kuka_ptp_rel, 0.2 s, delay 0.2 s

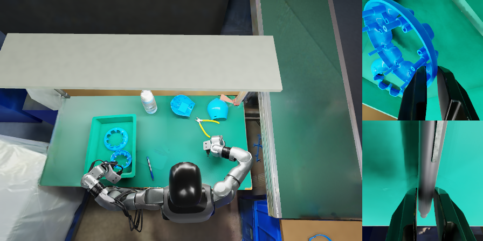R joints -77 -55 85 -13 -6 68 72, 252 -214 25, -2 -32 -95, 100 -5 0, 14. L joints 4 77 47 34 57 -92 -46, 168 397 88, 32 -3 -95, -63 74 -23, 11. Camera 30 23 1143, 34 0 -94, -3 -100 -1

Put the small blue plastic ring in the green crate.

R: PTP_REL {A1 0.02, A2 -0.23, A3 -0.05, A4 0.29, A5 0.08, A6 -0.58, A7 -0.04}
R: GRIP(0.0)
L: PTP_REL {A1 -0.21, A2 -0.09, A3 -0.18, A4 0.03, A5 1.19, A6 0.03, A7 0.91}
L: GRIP(0.0)
